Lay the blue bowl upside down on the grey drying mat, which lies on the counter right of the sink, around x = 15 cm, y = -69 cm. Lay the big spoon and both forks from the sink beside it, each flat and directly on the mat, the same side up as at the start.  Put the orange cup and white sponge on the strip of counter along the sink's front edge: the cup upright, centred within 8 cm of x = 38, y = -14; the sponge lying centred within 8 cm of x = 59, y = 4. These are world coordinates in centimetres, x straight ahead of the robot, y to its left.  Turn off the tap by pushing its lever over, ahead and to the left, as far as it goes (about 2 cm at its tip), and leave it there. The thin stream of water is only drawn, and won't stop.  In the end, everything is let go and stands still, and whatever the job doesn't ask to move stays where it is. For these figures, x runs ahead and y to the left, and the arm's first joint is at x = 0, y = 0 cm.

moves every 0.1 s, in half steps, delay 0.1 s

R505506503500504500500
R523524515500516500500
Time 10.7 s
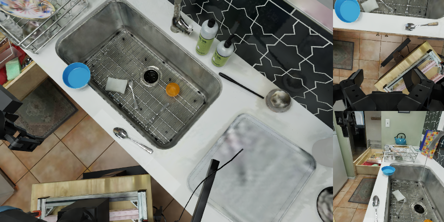C578 R414620268502600502579500438085

R547550529500534500500
R573578538498552501500
R593600537498566501500
R609618532498576504500
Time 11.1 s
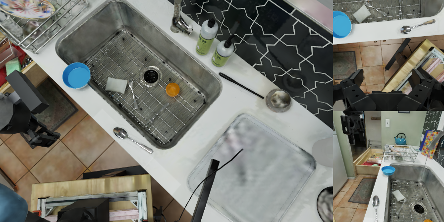C578 R424629274502600502562501422085

R619630518500584503500
R620636504498590504500
R615638488498590501500
R606634475498588504500
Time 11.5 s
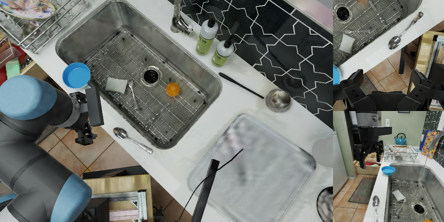C578 R446652277501600501513501401085

R593624462500582503500
R577610455498576504500
R557592456498564501500
R539568463498548501500
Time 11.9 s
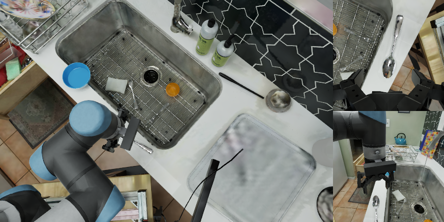C578 R462674271501600501463501407085

R521542475498530501500
R508520488498512501500
R501508494
R497504497
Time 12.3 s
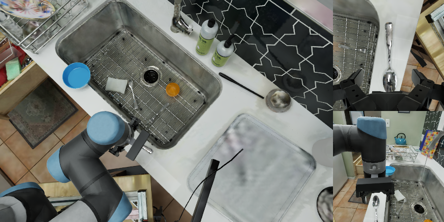C578 R467680267501600500447501415085

R496504495
R496504495
R496504495
hold
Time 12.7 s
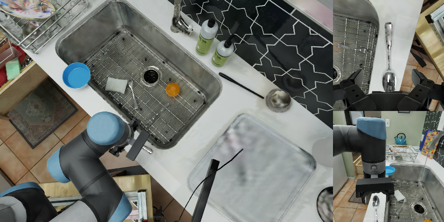C578 R467681267500600500447500415085

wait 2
R502520499
R506560498
R505594493500498500500
R502588493
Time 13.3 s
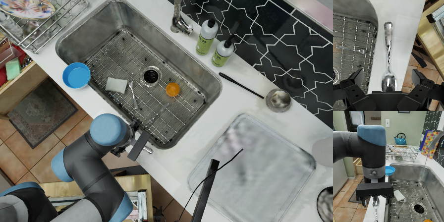C578 R467687267500600500447500415085

R499546496
R499512498
R500500500
hold
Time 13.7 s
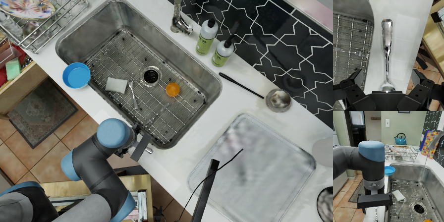C578 R467696266500600500448500415085

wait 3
R502500499500498500460
R503500497500498500460
R503500497500500500460
R502500499500500500460
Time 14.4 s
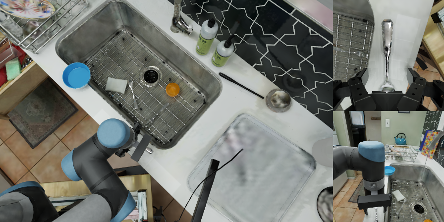C578 R467696266500600500449500414061

R500500500500500500460
R500500500500500500460
R500500500500500500473
R500500500500500500487
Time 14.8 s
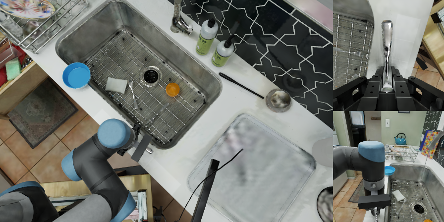C578 R467696266500600500449500414009

R500500500500500500494
R500500500500500500494
R500500500500500500494
hold
R503478500
R506456501
R522428505500494500494
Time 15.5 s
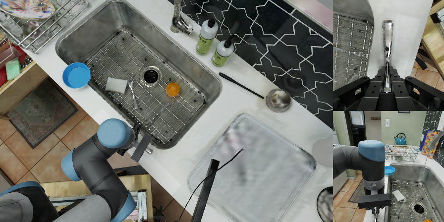C578 R467694266500600500448500414006

R536416506500488500494
R560412510500480500494
R571416511500478500494
R585416512500474500494
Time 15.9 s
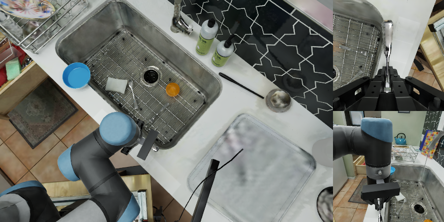C578 R475679267500600499456499410006

R591414513502474499494
R593414512502472499494
R588420513500474500494
R585422512500474500494
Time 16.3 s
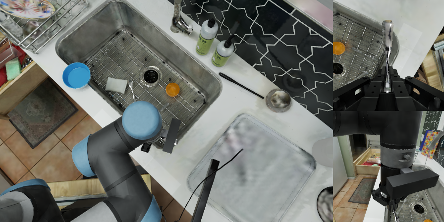C578 R491664269500600500472500404006

R584424514500474500494
R588420513500472500494
R591418513500472500494
R591420513500472500494
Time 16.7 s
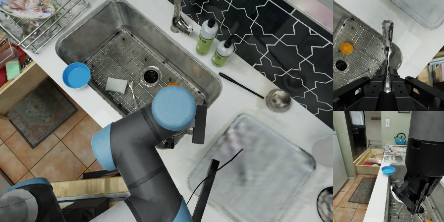C578 R507649272500600500489500401006

R587424514500474500494
R585426512500474503494
R585426512500474503494
R588422513500474500494
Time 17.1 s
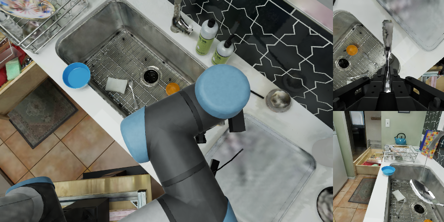C578 R523634274500600500506500400006

R592418515500472500494
R591420513500472500494
R588424513500472500494
R583428512500474500494
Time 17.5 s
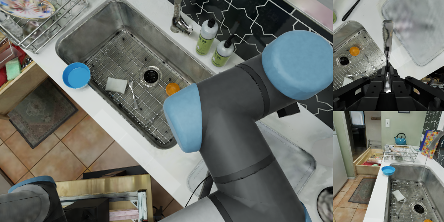C578 R540619276500600500523500403006

R585428512500476500494
R571440511500480503494
R559452508498484501494
R529476504498490501494
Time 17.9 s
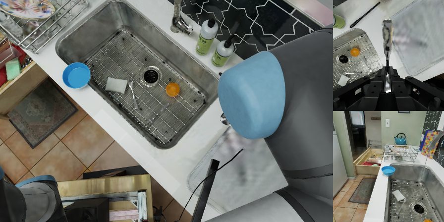C578 R554606278500600500537500407006

R514494501
R500504500
hold
R512516495501498502494
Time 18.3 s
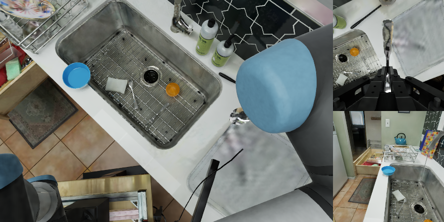C578 R557604279500600499540499408006

R539554481501494502494
R575608459500486500494
R604662435500478500494
R615704410500474500494
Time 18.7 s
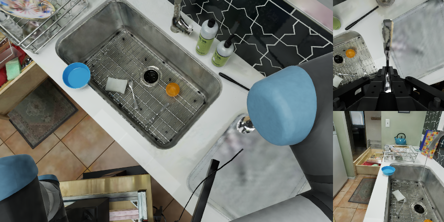C578 R566616274500600500545500411006

R612732387501470502494
R592742370500470500494
R570738362500468500494
R543720366500472500494
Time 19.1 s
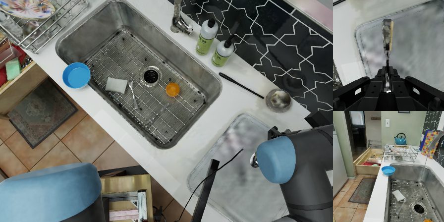C578 R585657253500600500561500421006

R521688381500474503494
R503646407500480503494
R498592442500488500494
R497544474
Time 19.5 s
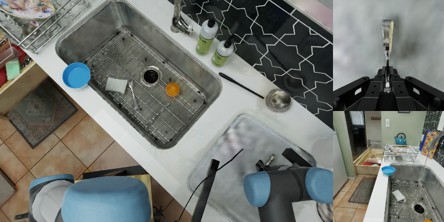C578 R589689233500600500572500431006

R498514494
R497504500
R497504500
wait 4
R500508500
R500512500
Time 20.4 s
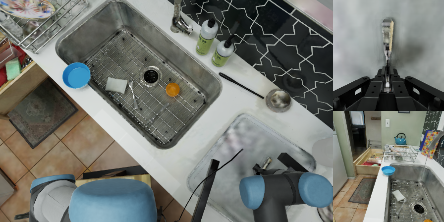C578 R589693231501600500573500432006

R500512500500500503520
R500508500501500502520
R500504500500500500520
R500502500500500500509
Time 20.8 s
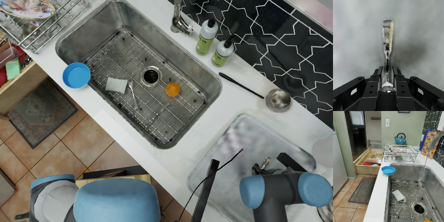C578 R589694231500600500573500432022

R500478503
R497456505
R486426517497502505508
R473412527495502509508
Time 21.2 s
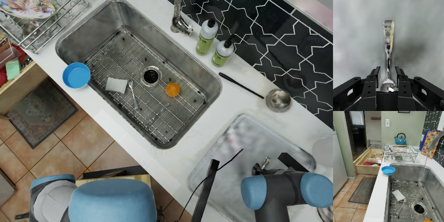C578 R588691231498600500573501432027

R459404544493504514507
R448410553493504516500
R442412561491506520500
R439414561489506522500
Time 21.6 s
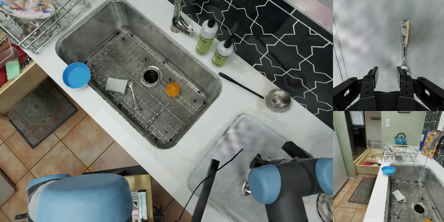C578 R580676239488599496571506430034

R434410565489506522500
R431408567488506523500
R431408567488506523500
R434412565489506522500
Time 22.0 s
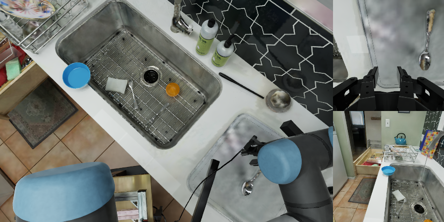C578 R567661250472595490566511426034

R436418563491506520500
R436422563489508522500
R436422563489506522500
R436424563491506523500
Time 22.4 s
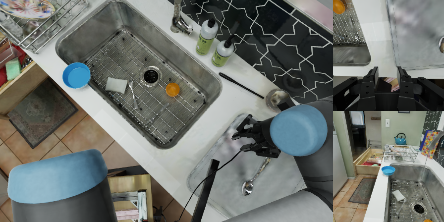C578 R555646262458590485561516422034

R446436555492504519500
R458448543493506516500
R478472523495502507500
R492488512
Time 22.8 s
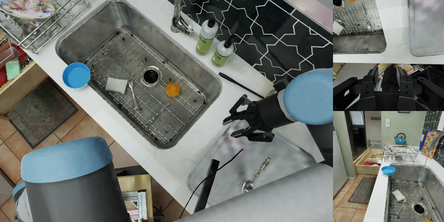C578 R546635270447583482557519420034

hold
hold
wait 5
R484508518500500503500
R438532567503502510500
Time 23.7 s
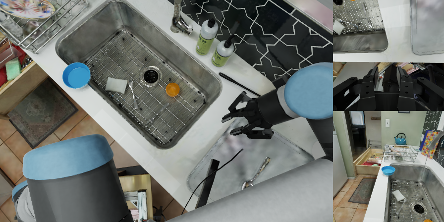C578 R545634272447583482557518420034

R368566629504504520500
R293596679501506530500
R348566623499504521500
R308570625498506525500
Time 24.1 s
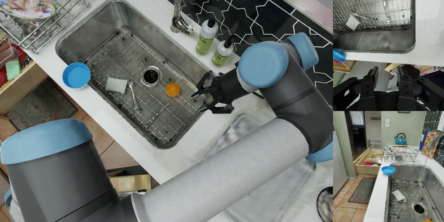C578 R520646294436575484552526419034

R247582634493508532500
R276570612493506526500
R264562588489506527500
R229564568483506530500
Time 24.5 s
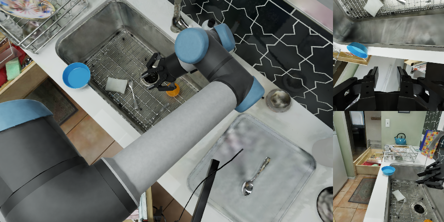C578 R482660315424563484544531415034

R263554555483506527500
R286544526482504522500
R290540510481506521500
R259546500476506525500
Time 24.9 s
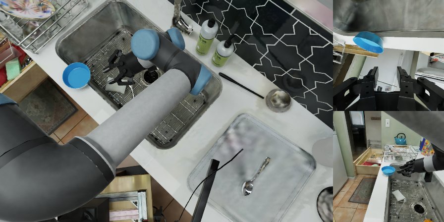C578 R439670324414547480536528411034

R353524492485504513500
R437508495494500505500
R484500500
hold
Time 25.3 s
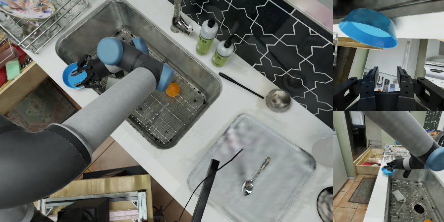C578 R413674323410538478532522408034

hold
hold
R489534496
R467598486
R457622479
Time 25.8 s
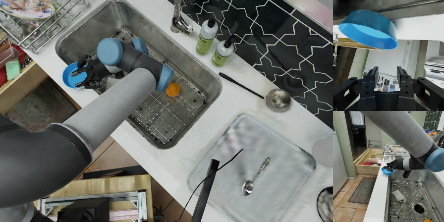C578 R412678323410538478532523408034

R469578484
R491524495
hold
hold
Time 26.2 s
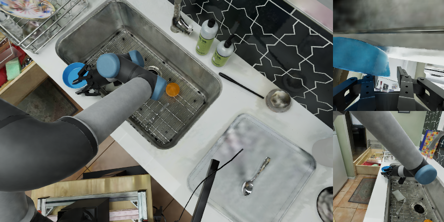C578 R407690321410538478532523408034

hold
R500504500498500501466
R501504502498500501466
R501504502500500500468
R500502500500500500483
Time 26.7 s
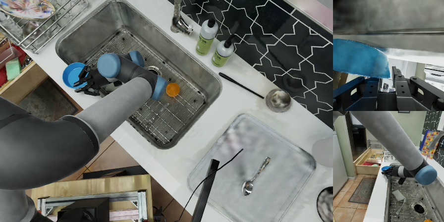C578 R407691321410538478532522408013

R500500500500500500491
R500500500500500500492
R502480499499500498492
R503460497
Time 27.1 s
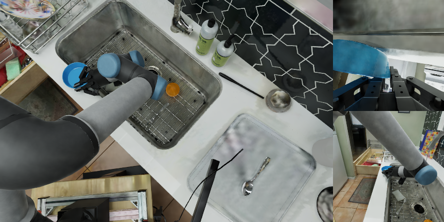C578 R407691321410538478532522408008

R514438489496502493492
R523432481494502487493
R539430468490504475493
R547436459486504470493
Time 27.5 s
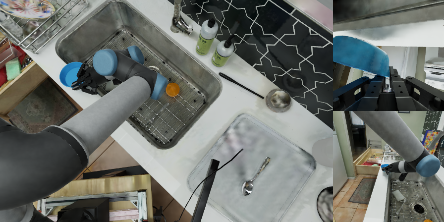C578 R410681318412542478532518407007

R559440449484506464493
R564440445481504461493
R565442444481504461493
R561444445482504463493
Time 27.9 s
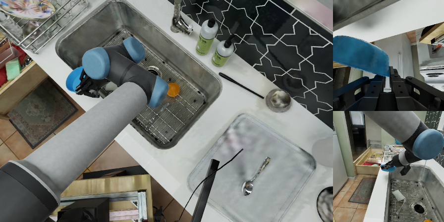C578 R420670309423558474532500405007

R559446446484506464493
R559444446482506463493
R560444448481506464493
R560446448481506464493
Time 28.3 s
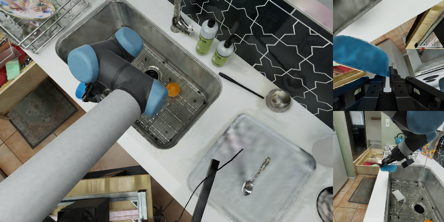C578 R431660300437571469526482405007

R560446448482506463493
R562444446482504463493
R564440445482504463493
R567438442481504461493
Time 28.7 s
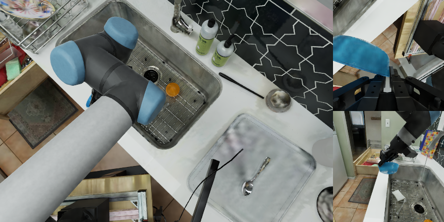C578 R442651290454580461517465408007

R565440444483506460493
R562442446481506461494
R557444450484506464494
R556446451485504466494
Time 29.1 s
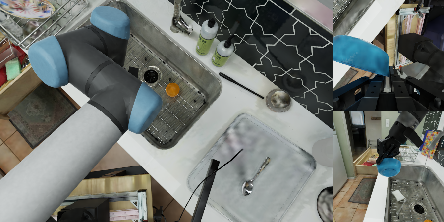C578 R454641280472583452504452413007

R547454459487504472494
R539460465488504476494
R522476479494502487494
R510486490499500493494
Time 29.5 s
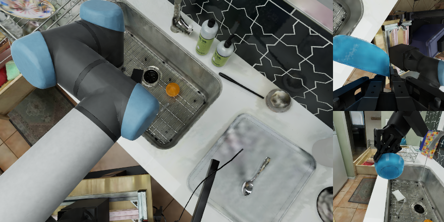C578 R462634273485583446494444417007

R502496499
R500496500
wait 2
R509504498499502498494
R532520492494504492494
R566544482486506483494
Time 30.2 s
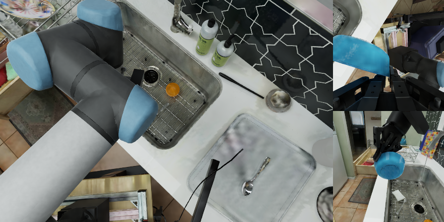C578 R463633272487583445492444417007

R601568471479510471494
R626586458474512462494
R646600444470514455494
R656606431466514450494
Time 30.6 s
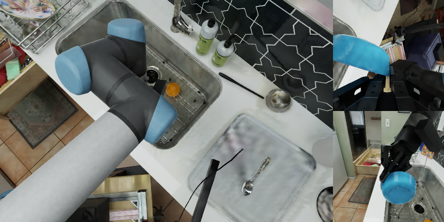C578 R482646266499576435475437426007

R658610419465514446494
R654606407466512443494
R643600400466510443494
R629592396466506443494
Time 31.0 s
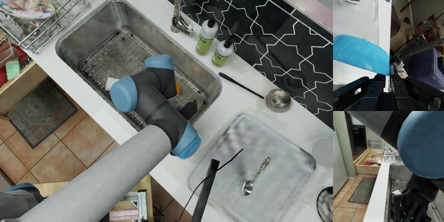C578 R511664251517558420447437443007

R612582397469504443494
R593570402471500446494
R574558413475498454494
R555548426478496461494
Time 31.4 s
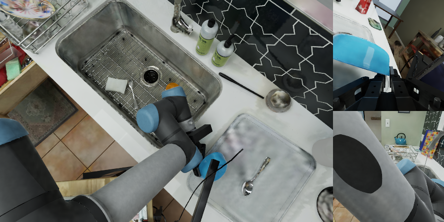C578 R531678233532532411425451455007

R540538438483494467494
R527528454487496475494
R514518470491496486494
R505510488496500495494
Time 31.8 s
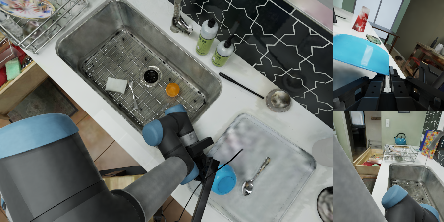C578 R539684223540515410418462457007

R499506496
R499504498
R499504498
hold
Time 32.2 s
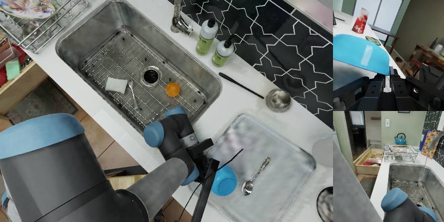C578 R539685222540514409417463458007

R499504498
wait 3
R500514500
R500524500
R500526500
R500514500502500499516
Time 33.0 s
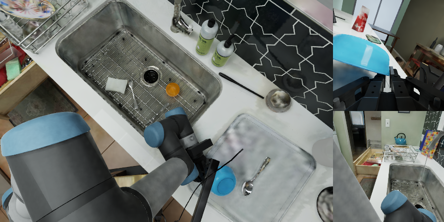C578 R539688222540514409418462458007

R501508502502500499516
R501502502500500500516
R500502500500500500505
R491504508513502500500
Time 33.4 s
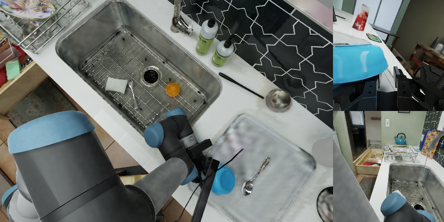C578 R539689222540514409417463458022

R483508514526502500500
R481508518527502501500
R480506519527502501500
R478506521530504499500
